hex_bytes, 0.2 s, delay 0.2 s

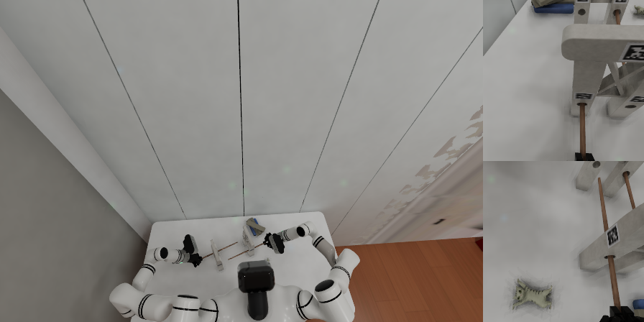R 112 1273 474, -52 84 12, -37 -35 86, 6. L -262 1277 388, 34 92 21, 41 6 -91, 6. Camera 1355, -2 75 66, 100 2 0

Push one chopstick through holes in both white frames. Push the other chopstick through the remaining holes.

8497FB819800800800FFF8417FB828800800800FFF
